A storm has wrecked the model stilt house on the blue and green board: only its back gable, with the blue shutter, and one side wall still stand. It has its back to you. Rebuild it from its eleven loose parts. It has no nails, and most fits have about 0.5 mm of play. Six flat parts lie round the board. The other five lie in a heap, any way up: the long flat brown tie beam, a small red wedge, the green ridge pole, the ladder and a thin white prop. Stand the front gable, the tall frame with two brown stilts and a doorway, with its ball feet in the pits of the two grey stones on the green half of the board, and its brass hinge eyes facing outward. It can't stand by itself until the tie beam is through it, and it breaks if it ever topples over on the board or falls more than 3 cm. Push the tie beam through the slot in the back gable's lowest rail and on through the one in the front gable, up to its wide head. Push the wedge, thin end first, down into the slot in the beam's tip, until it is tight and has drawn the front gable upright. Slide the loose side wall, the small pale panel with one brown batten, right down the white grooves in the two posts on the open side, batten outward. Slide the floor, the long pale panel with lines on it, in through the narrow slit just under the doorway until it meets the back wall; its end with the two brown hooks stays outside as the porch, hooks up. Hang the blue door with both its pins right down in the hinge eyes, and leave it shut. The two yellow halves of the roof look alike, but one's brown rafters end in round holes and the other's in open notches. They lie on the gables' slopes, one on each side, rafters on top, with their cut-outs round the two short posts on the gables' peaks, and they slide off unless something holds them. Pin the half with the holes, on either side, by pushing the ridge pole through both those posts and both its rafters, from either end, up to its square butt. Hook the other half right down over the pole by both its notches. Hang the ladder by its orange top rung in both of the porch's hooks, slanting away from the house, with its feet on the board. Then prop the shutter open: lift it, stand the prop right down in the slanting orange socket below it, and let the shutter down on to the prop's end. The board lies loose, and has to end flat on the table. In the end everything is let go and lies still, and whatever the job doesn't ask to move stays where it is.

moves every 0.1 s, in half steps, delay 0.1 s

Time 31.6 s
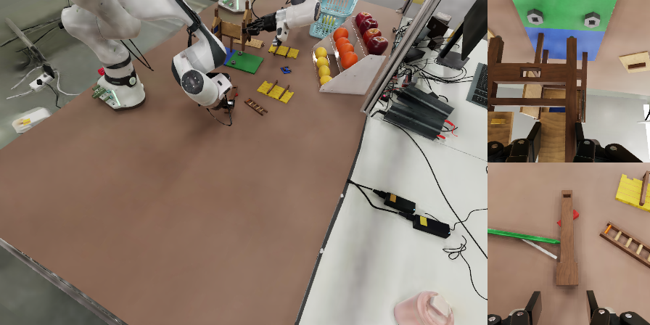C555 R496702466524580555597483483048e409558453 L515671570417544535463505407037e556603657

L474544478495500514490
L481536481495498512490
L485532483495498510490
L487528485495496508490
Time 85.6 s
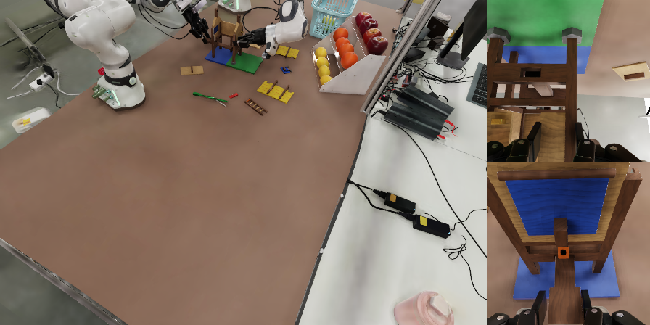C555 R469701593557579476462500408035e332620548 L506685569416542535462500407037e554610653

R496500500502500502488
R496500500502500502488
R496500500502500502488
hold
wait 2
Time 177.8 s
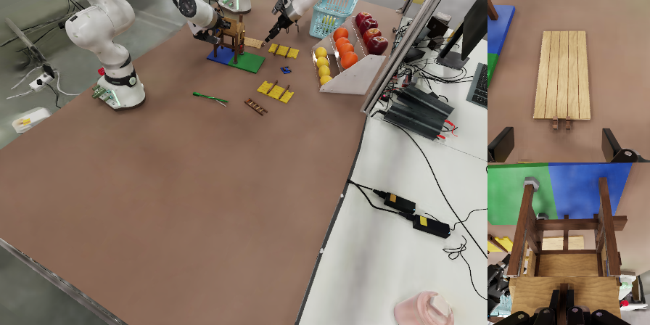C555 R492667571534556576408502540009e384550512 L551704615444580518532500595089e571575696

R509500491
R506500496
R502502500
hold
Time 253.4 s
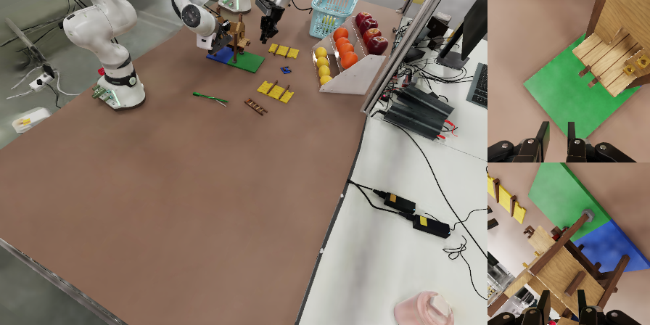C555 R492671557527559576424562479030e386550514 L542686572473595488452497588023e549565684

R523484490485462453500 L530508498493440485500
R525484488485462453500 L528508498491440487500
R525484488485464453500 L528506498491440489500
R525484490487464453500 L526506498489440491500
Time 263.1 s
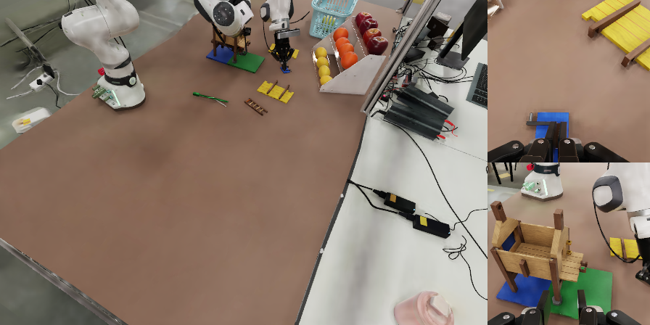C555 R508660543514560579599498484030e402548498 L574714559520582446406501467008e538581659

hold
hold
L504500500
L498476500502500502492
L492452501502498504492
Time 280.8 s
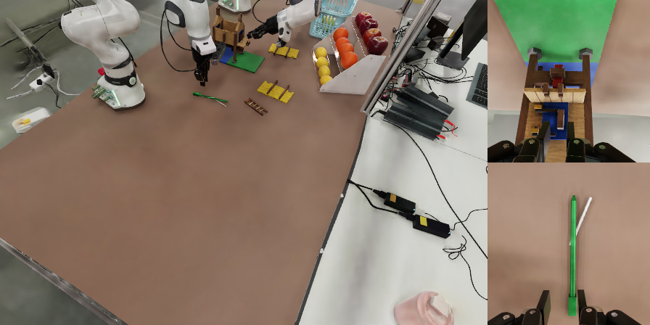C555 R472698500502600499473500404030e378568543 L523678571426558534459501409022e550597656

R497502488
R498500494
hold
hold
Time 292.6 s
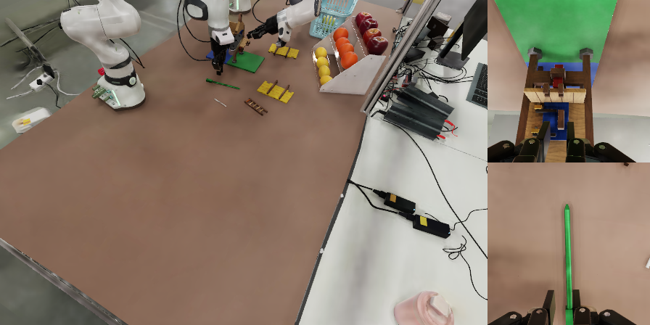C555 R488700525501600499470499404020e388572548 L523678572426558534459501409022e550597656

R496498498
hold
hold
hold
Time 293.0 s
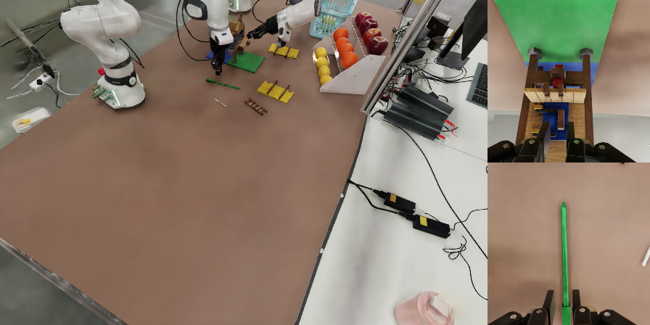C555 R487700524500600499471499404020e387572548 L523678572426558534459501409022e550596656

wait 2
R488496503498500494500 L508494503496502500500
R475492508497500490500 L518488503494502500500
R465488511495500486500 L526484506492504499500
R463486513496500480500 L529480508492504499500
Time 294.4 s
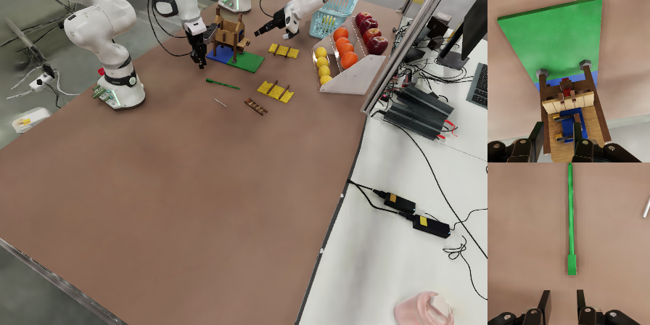C555 R467698532518598495471500404028e354573539 L534676574431568526449481416039e551587662

R515498481495502488500 L544516555457530485540
R521496486497502490500 L542518557457530485536
R521496490499502490500 L540518557459532483526
R521496490499502490500 L538520559461532483517
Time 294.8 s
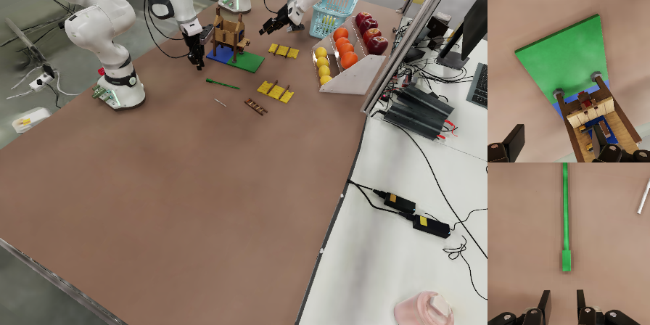C555 R466699531521598493471499404028e350575539 L542679579439577519437468430077e550577670

R517498491497500492500 L536520557461534481508
R511500491496498494500e491522515 L536520555461534481500
R508500495 L536520555463536479500
R506500496 L536520555464536477500
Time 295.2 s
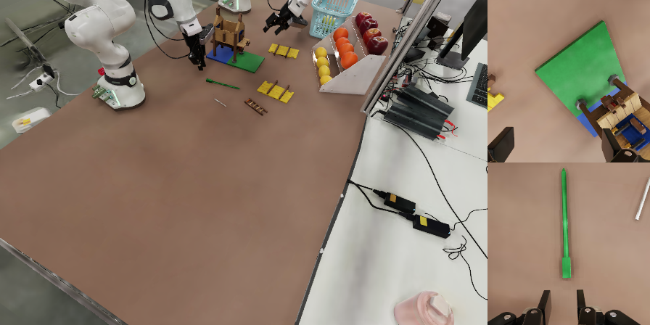C555 R467699531524597492469500405028e349577539 L550682584448585511424461448089e548569677

R504500498 L534520553466538477500
L534520553468538476500
L532520551468538476500
R498502506 L532520549470540476500
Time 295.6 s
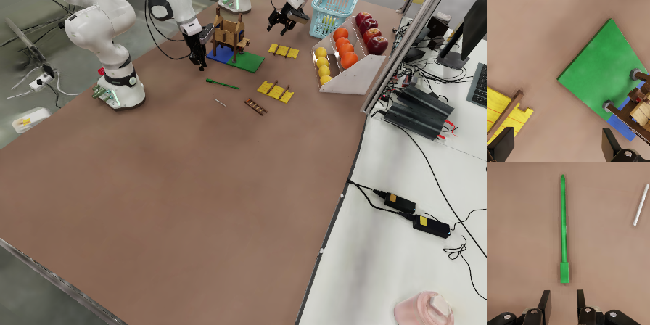C555 R468699530526596491470499405028e348579541 L557685590459591503413462469089e546563684

R496502506 L532520549470540474500
R496502506 L534520549472540472500
R496502506 L533520547474540472500
R496502506e496508504 L531520546476542472500
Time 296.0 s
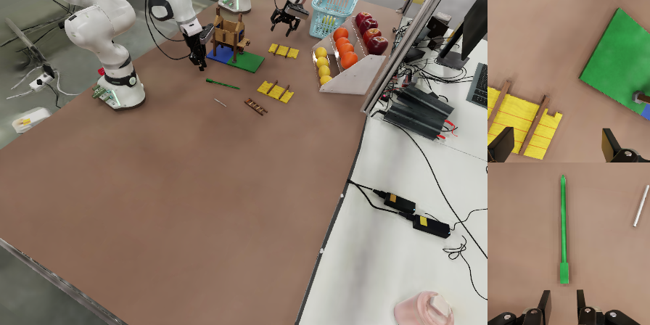C555 R468699529526596491471499404028e348579541 L564689596470595494405470492089e543558690

R496502506e496508504 L531520544476542470500
R500500504 L531520542478542470500
R502496502 L527522540480540470500
R504496500 L524520534482538473500
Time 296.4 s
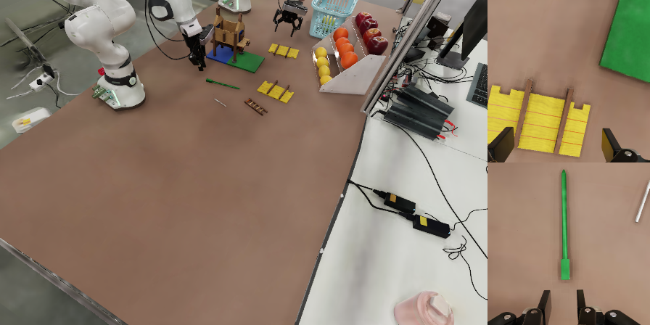C555 R467699530525597492471500404028e348579541 L571692602483598487402484514089e540555694

R504496500 L514516527486532477500
R502496498 L507516519491522483500
R502498498 L501516512495516490500
L498514506496510494500
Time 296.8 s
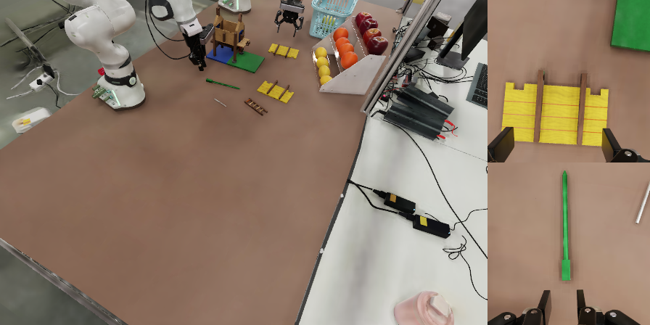C555 R468699530525597492471499404028e348579541 L576696606491598481404496527089e539554696

L498514504498508496500
Re496508504 L498516502498508496500
Re496510504 L498518500498508496500
L498520498498508498500
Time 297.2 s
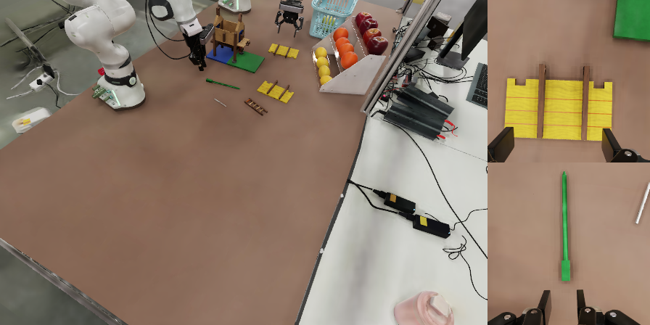C555 R468699530525597492470500405028e347580541 L577697608494598481405500530089e540554696

L494518496500506498500
L493514491
L493512489
L491510487
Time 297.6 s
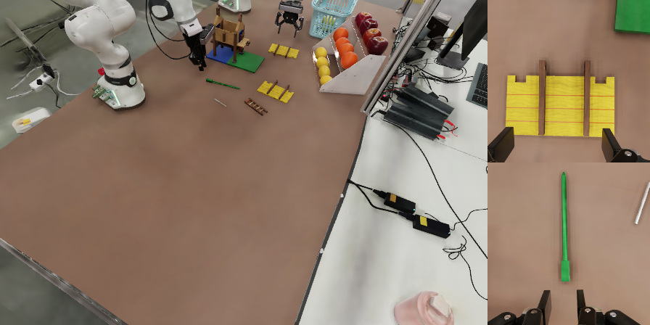C555 R468699530525596492470500404028e347581542 L578698609494598481405501532089e540555696

L491510487
L491510487
L491506487
L495502490
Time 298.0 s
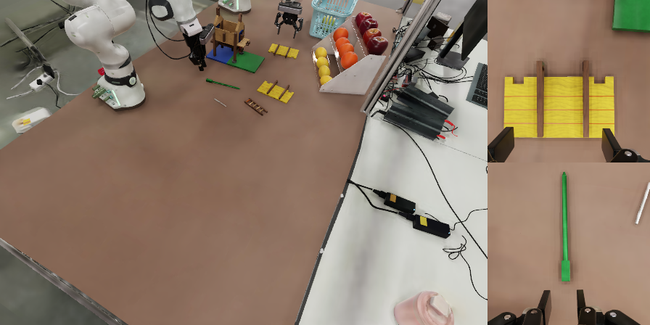C555 R468699530525596492471500404028e347581542 L577699609494598481406501534089e541555696

L501500492
L504498494
L504498498
hold
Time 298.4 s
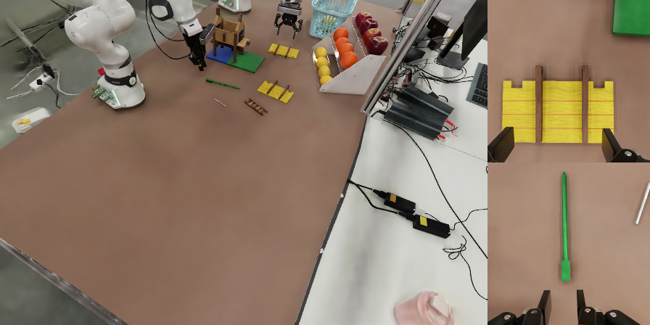C555 R468699530525596492471500404028e347581542 L576700607494598481406501533089e541555695

hold
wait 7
L494516494
L491532485
L490550475
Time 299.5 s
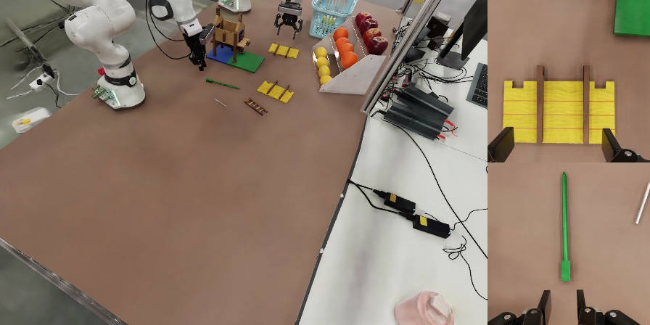C555 R468699530525596492471500404028e347581542 L576701607494598481406500533089e543556694

L490558467
L497554466
L500550472
L504544476
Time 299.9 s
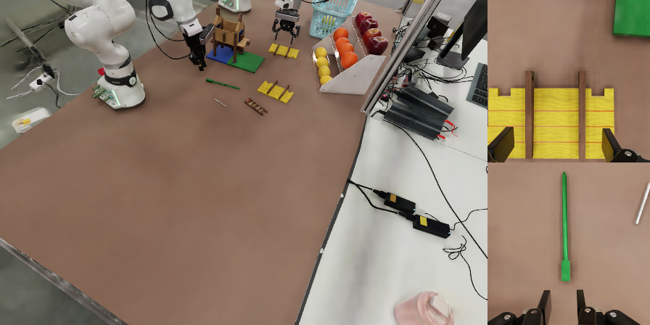C555 R468699530525596492471500404028e347581542 L574707605493598482406499533089e546559691

L507538482
L507532484
L507526486
L507524488
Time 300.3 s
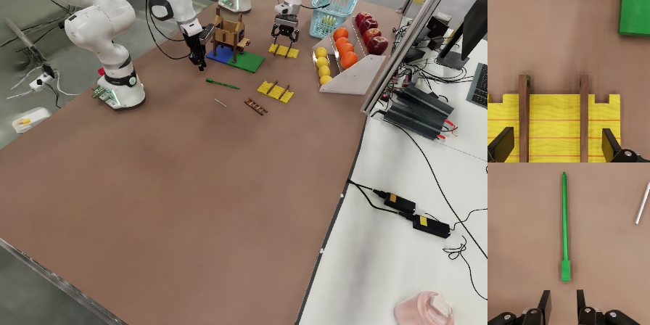C555 R468699530525596492471500404028e347581542 L574713603492598482406499533089e549563687

L507520488
L507520490
L507516490
L507514492
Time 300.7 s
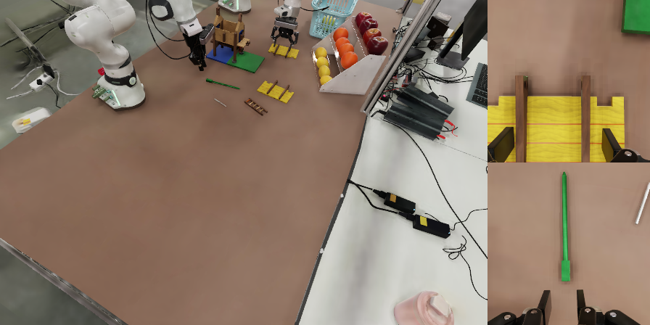C555 R468699530525596492471500404028e347581542 L574715603492598482406499533089e551564685

L507510492
L509506493
L509504493
L509504493
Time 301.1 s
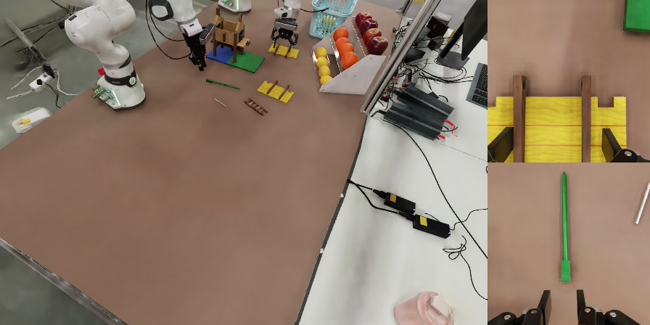C555 R468699530525596492471500404028e347581542 L574716603492598482406499533089e551565685

L504504494
L502502496
hold
hold
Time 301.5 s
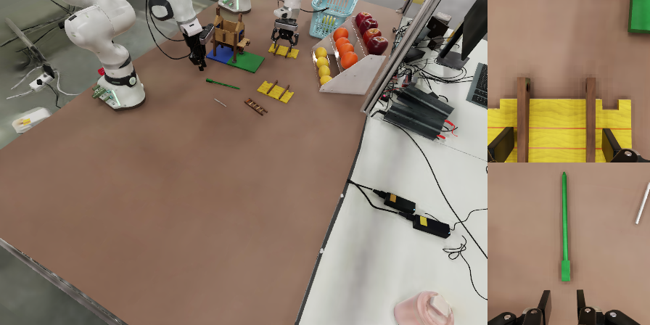C555 R468699530525596492471500404028e347581542 L574717602494598481406500533089e551565684

L502500500498500502473
L500500500498500502473
L500500500500500502476
L498500502500500502486
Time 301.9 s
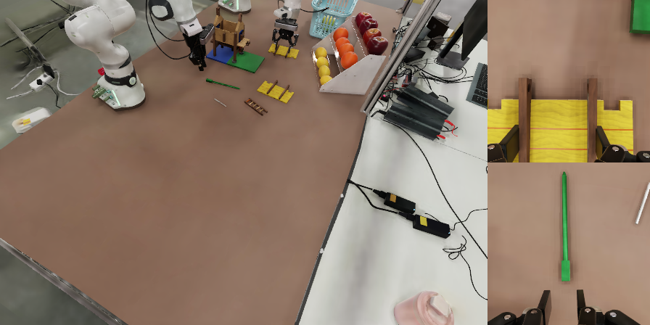C555 R468699530525597492471500404028e347581542 L575717602494598481406501533075e551566684

L498500502500500502488
L498500502500500502488
L498500502500500502487
hold
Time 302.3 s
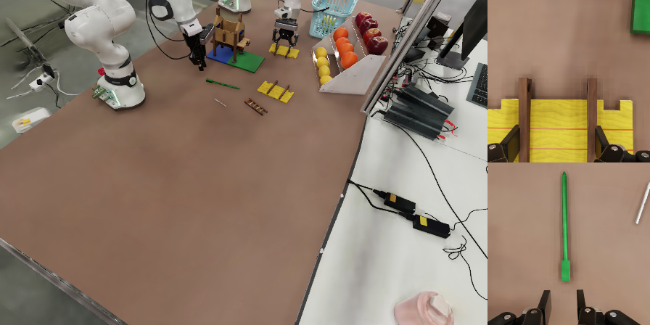C555 R468699530525597492471500404028e347581542 L575717602494598480405501532074e551566684

hold
hold
hold
L492472501
L486444501498502502490
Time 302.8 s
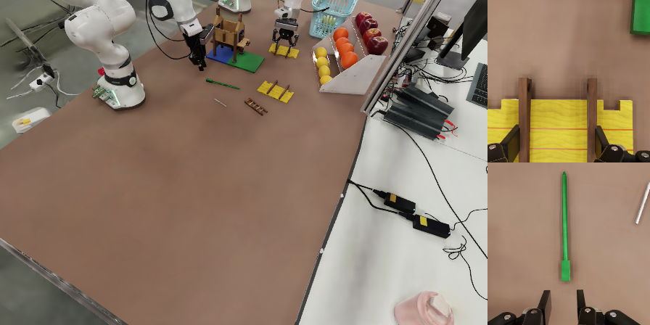C555 R468699530525597492471500404028e347581542 L575716602494598480405500532074e551565685

L476424502494504504490
L469410510490504503490
L466408520488504503490
L464410527490504501490
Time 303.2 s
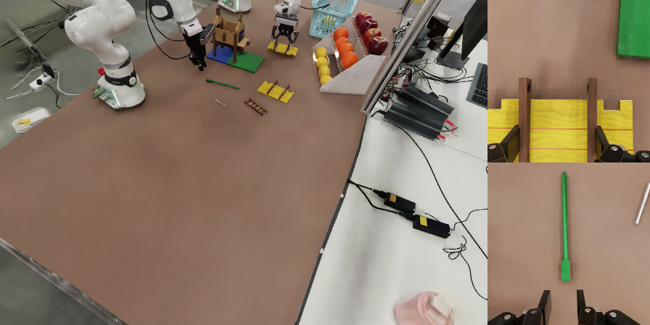C555 R468699530525597492471500404028e347581542 L571709598490596474405499532074e550563689

L462416531490504501490
L458420531490504501490
L454424531490506501490
L454426531490506499490
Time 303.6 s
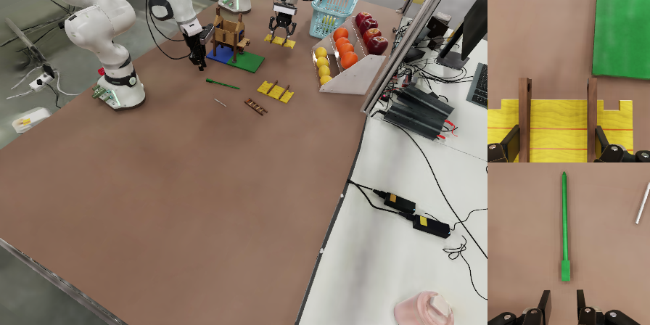C555 R468699530525597492471500404028e347581542 L565698598486593466406498533074e545557697

L454430531490506499490
L454432531490504499490
L456434531490504497490
L456436531490504497490
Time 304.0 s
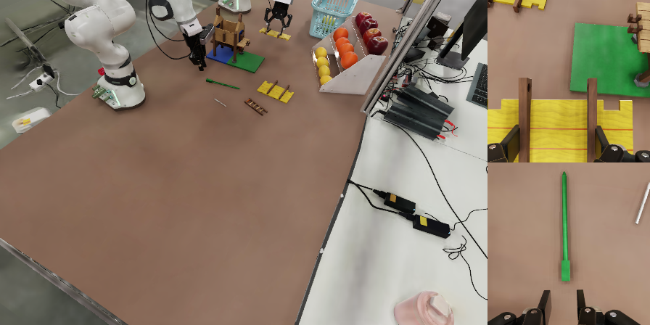C555 R468699530525597492471500404028e347581542 L556687599480588457406496534074e533551702

L456436529490504495490
L456436527490504495490
L456434525488504493490
L454432523488504495490
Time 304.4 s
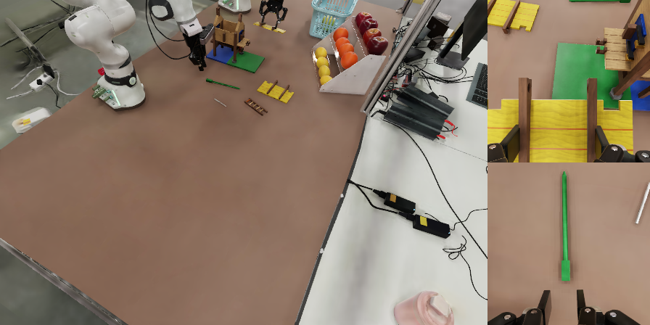C555 R468699530525597492471500404028e347581542 L547680600477584451407495536074e514548705

L434418521480502497490
L414402520474502500490
L394394520470502502490
L382390521468504502490
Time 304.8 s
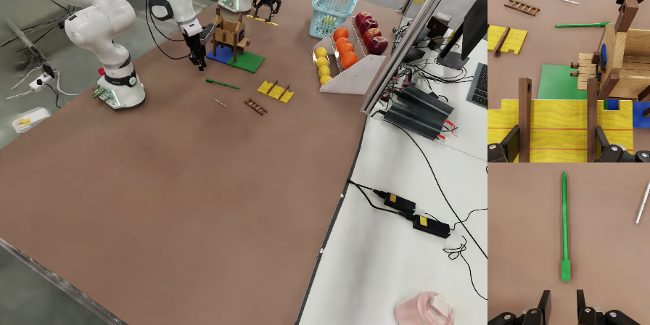C555 R468699530525597492471500404028e347581542 L537671600473578444407495538074e497549710

L390402522470502500490
L400418523472502500490
L408430521474500500490
L438450519482500501490
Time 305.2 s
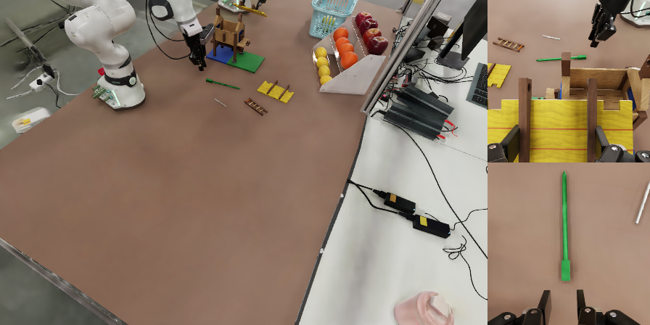C555 R468699530525597492471500404028e347581542 L518659600470568433408499540074e478554726

L437468511484500503490
L432484503486500505490
L422494496486500505490
L435516489490500501490
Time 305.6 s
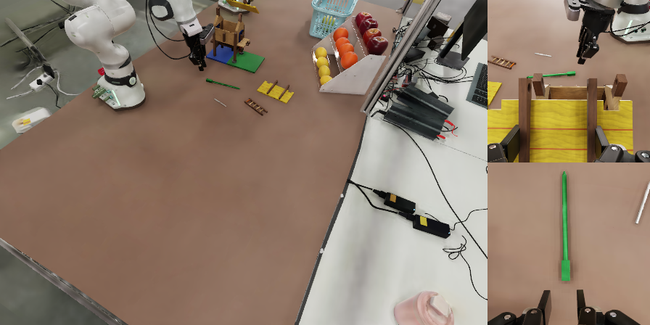C555 R468699530525597492471500404028e347581542 L509656600468562428408499540074e473557733

L457528487494498498490
L479534486
L493528485
L501522480
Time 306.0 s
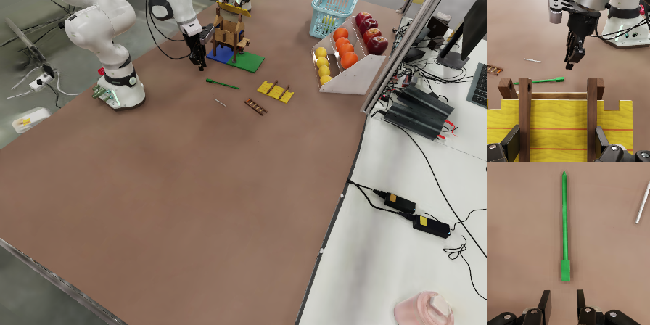C555 R468699530525597492471500404028e347581542 L500660599467560427409500541074e472558733

L502516474
L504508476
L502506476
L502506478
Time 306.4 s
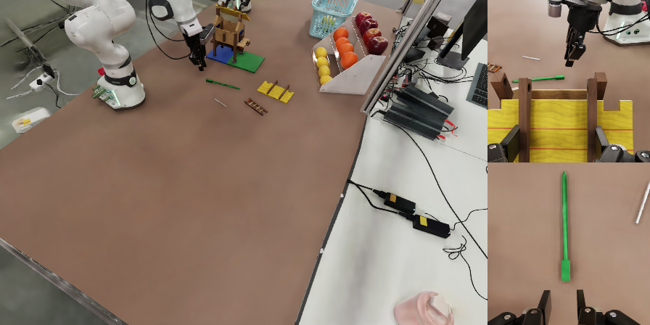C555 R468699530525597492471500404028e347581542 L500664597467560427409500541074e473557728

L501506480
L501506480e524486476
L501506480e526486474
L501506482
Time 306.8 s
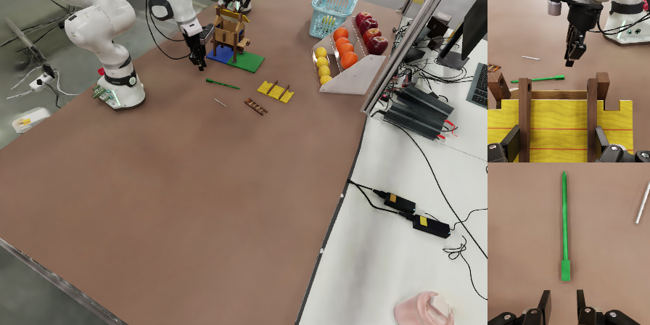C555 R468699530525597492471500404028e347581542 L499665596467559427409500541074e474556725

L503506482
L505502486
L507498488
L507496490
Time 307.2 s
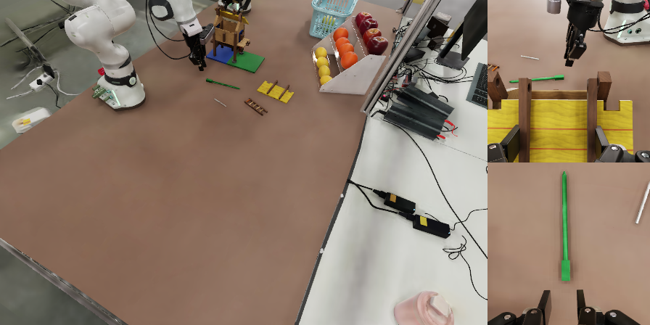C555 R468699530525597492471500404028e347581542 L498667595467559427409500541074e477555723

L507494490
L507494490
L505494492
L502496494
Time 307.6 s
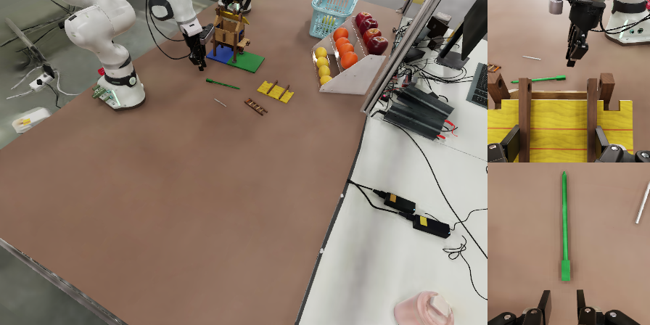C555 R468699530525597492471500404028e347581542 L499666594468560426408501540074e477554722

hold
hold
hold
hold
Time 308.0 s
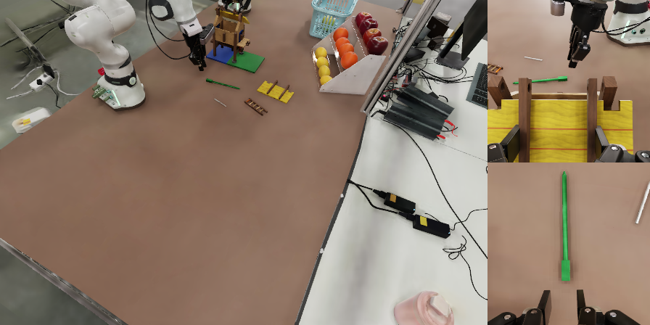C555 R468699530525597492471500404028e347581542 L499666594469560426408501540074e477554722

L500502500
L500504500
L500506498
L498504498
L498504496
L498502496
